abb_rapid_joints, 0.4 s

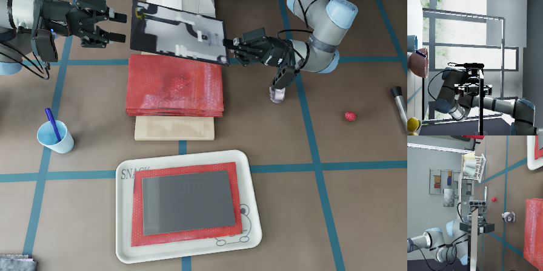R joints 34 -78 98 15 118 107, 333 -135 281, 0 97 -24, 0 -24 -97, 60. L joints -25 -99 -103 -39 -258 68, 333 118 226, 0 -97 24, 0 24 97, 5. Camera 850 2 799, -41 7 -91, 6 100 5
T_ROB_R: MoveAbsJ [34.3,-78.3,97.9,14.9,118.2,106.6], vmax, fine, tool0;
T_ROB_R: g_MoveTo 60.4;
T_ROB_L: MoveAbsJ [-25.4,-99.5,-103.5,-39.4,-257.8,68.3], vmax, fine, tool0;
T_ROB_L: g_MoveTo 4.6;

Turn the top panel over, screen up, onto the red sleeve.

T_ROB_R: MoveAbsJ [33.3,-77.1,97.3,13.8,117.4,106.0], vmax, fine, tool0;
T_ROB_R: g_MoveTo 60.3;
T_ROB_L: MoveAbsJ [-25.4,-99.5,-103.5,-39.3,-257.8,68.3], vmax, fine, tool0;
T_ROB_L: g_MoveTo 0.2;
